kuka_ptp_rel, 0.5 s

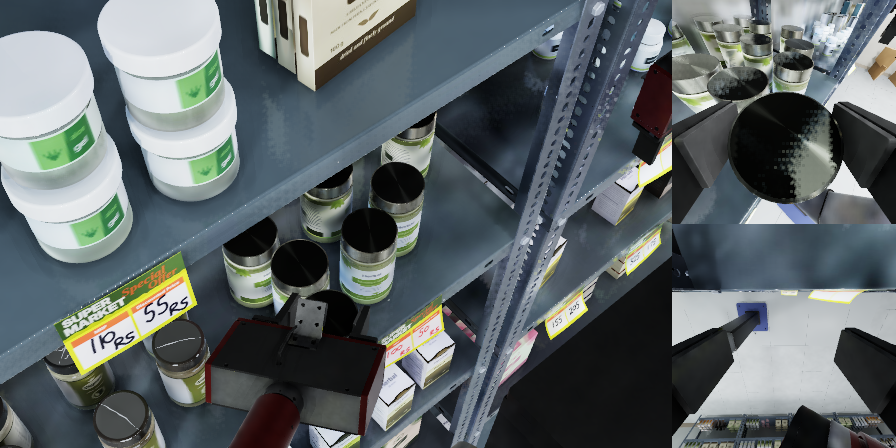R joints 140 -69 62 116 62 -142 -120, 290 -435 113, 0 -2 -100, 1 -100 2, 78. L joints 44 74 145 120 147 67 -27, 343 60 127, 50 -72 -48, -80 -60 8, 65. Camera 5 318 888, 46 -36 -81, -62 -78 0

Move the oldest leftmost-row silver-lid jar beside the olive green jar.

R: GRIP(77.0)
L: PTP_REL {A1 3.78, A2 0.19, A3 -2.92, A4 0.04, A5 5.35, A6 2.15, A7 1.62}
L: GRIP(54.3)
